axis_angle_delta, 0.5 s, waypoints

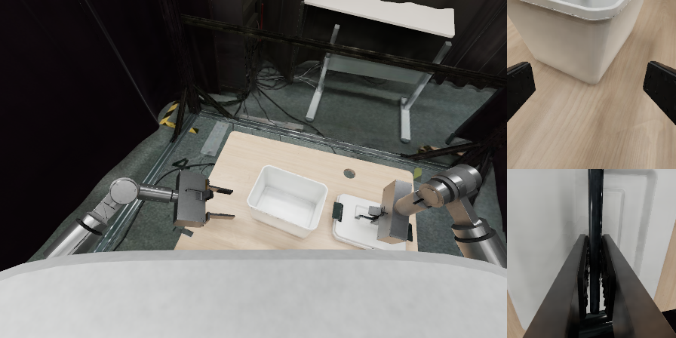R 370 -409 66, 20 -6 -98, 93 -31 21, 7. L 414 82 108, 9 -86 -50, -99 -11 0, 83. Base. Camera 62 0 837, 56 0 -83, 0 -100 0

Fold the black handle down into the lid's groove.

right position: 0.0 -0.2 -0.2; rotation: -0.32 0.95 0.01 0.3; gripper: 2.2
left position: 0.0 0.0 0.0; gripper: 8.2
base: 0.0 0.0 0.0
